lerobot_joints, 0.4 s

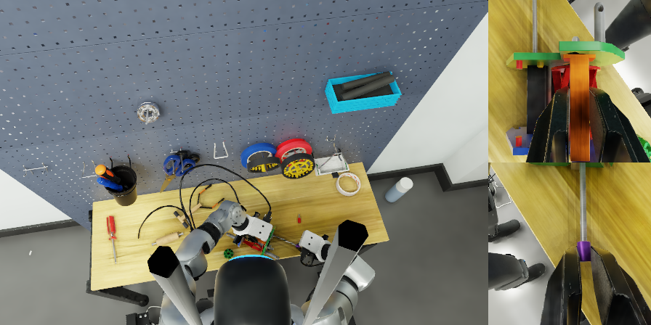R joints -46 -38 -50 115 -87 -47 31, 233 -179 23, 33 61 -72, 89 -45 4, 9. L joints -65 12 -63 56 1 -8 -64, 253 -42 71, -24 -46 -85, -89 47 0, 13. Camera 6 17 1128, 43 -3 -90, -4 -100 1
{"right_j1.pos": -46.4, "right_j2.pos": -37.7, "right_j3.pos": -50.5, "right_j4.pos": 114.8, "right_j5.pos": -87.3, "right_j6.pos": -46.7, "right_j7.pos": 31.4, "right_grip.pos": 12, "left_j1.pos": -65.0, "left_j2.pos": 11.8, "left_j3.pos": -63.3, "left_j4.pos": 55.7, "left_j5.pos": 0.7, "left_j6.pos": -7.6, "left_j7.pos": -64.2, "left_grip.pos": 16}

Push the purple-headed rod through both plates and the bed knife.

{"right_j1.pos": -45.7, "right_j2.pos": -36.9, "right_j3.pos": -50.8, "right_j4.pos": 113.2, "right_j5.pos": -87.0, "right_j6.pos": -47.0, "right_j7.pos": 32.6, "right_grip.pos": 0, "left_j1.pos": -64.9, "left_j2.pos": 12.1, "left_j3.pos": -64.2, "left_j4.pos": 51.8, "left_j5.pos": 1.7, "left_j6.pos": -2.6, "left_j7.pos": -63.1, "left_grip.pos": 0}
